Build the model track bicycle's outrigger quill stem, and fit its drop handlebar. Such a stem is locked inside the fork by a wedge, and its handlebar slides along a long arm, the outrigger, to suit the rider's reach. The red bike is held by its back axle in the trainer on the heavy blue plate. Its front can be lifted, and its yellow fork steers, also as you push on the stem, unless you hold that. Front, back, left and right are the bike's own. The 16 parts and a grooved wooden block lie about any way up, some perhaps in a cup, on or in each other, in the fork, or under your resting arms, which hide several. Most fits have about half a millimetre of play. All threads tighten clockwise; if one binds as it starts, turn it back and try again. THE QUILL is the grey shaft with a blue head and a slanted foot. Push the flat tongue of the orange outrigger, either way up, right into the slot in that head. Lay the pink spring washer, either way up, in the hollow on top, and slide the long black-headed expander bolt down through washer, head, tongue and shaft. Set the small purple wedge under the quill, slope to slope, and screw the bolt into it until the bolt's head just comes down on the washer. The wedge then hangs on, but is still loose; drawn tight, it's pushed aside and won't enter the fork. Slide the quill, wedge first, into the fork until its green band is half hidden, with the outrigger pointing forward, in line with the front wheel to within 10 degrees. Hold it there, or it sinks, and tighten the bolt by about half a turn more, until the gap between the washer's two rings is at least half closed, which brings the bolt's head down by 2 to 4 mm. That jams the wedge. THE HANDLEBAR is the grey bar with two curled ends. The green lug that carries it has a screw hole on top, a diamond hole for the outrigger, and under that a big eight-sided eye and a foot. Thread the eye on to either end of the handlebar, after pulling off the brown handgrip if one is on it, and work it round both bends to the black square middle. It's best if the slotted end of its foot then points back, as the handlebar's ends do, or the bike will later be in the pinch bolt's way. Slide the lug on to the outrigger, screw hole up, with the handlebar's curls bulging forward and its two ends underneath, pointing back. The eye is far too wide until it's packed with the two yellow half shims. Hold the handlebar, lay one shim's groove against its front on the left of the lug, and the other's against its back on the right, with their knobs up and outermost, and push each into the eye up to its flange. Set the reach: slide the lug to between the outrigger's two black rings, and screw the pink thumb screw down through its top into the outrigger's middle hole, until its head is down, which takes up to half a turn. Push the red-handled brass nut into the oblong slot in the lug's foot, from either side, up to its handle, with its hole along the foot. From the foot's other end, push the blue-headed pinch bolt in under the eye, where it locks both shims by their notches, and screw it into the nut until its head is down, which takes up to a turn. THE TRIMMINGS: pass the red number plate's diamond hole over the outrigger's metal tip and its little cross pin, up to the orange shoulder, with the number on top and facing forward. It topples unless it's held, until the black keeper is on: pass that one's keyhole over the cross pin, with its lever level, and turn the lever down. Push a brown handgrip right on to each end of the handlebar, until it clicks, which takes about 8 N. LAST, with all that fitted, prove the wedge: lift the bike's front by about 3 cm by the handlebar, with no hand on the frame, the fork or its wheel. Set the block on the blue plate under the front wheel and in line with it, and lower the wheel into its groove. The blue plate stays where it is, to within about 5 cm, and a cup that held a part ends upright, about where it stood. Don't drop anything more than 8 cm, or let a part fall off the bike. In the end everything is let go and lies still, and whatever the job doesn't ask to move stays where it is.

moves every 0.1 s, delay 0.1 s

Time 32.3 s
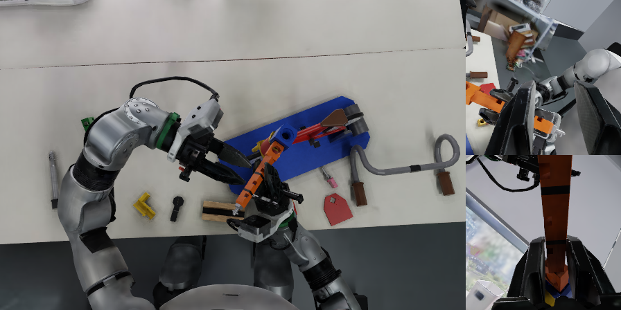C582 R513661271471430565574440468014e553689204 L507643262589511456470442424027e444648250

R502501502
R503501503
R503501504
R504501505
